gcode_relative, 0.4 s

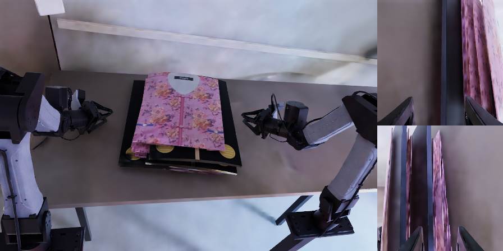R 390 -248 70, 69 62 -37, -13 -40 -91, 30. L 398 261 60, 52 -75 -41, 2 -47 88, 45. Camera -256 190 755, 65 -22 -73, -14 -97 17

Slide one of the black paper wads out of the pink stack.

T1 G91 G1 X4.7 Y8.5 Z-8.4 A2.6 B-0.2 C-0.3 S29.8
T2 G91 G1 X4.4 Y-7.6 Z-8.9 A-2.4 B-0.1 C0.0 S44.4
